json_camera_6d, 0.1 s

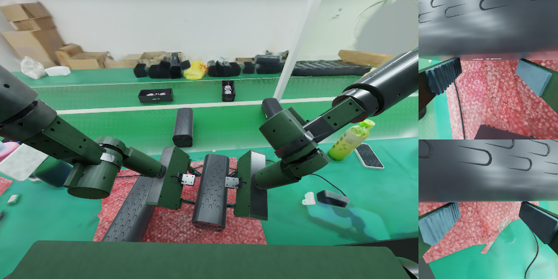R 73 163 455, -27 45 85, 17 -85 50, 86. L -48 160 469, 50 51 70, -13 84 -52, 86. Base. Head 0 46. Camera 527, -1 -70 -71
{"right": {"position": [0.073, 0.163, 0.455], "rotation": [-0.948, -0.278, -0.157, 0.166, -0.849, 0.502], "gripper": 0.086}, "left": {"position": [-0.048, 0.160, 0.469], "rotation": [0.855, -0.169, -0.491, -0.131, 0.845, -0.519], "gripper": 0.086}, "base": [0.000, 0.000, 0.000], "head": [0.001, 0.798]}

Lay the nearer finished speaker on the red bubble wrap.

{"right": {"position": [0.064, 0.179, 0.454], "rotation": [-0.946, -0.284, -0.155, 0.175, -0.852, 0.493], "gripper": 0.086}, "left": {"position": [-0.057, 0.175, 0.468], "rotation": [0.858, -0.153, -0.490, -0.141, 0.848, -0.511], "gripper": 0.086}, "base": [0.000, 0.000, 0.000], "head": [0.000, 0.797]}
